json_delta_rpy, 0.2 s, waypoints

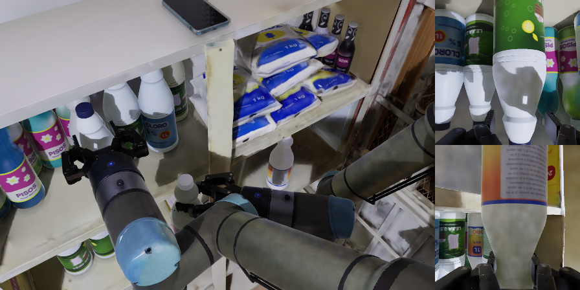R 426 263 71, 69 72 -7, -72 69 0, 43. L 549 372 206, 98 -7 -18, 7 100 0, 65. Camera 20 443 712, 57 -36 -74, -54 -84 0

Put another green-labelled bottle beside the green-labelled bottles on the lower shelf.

{"right": {"rotation": {"roll": 0.0, "pitch": 0.0, "yaw": -0.1}, "grip": 0.05}, "left": {"position": {"x": 13.7, "y": -1.1, "z": 0.0}, "rotation": {"roll": 0.0, "pitch": 0.0, "yaw": 0.1}, "grip": 0.75}}
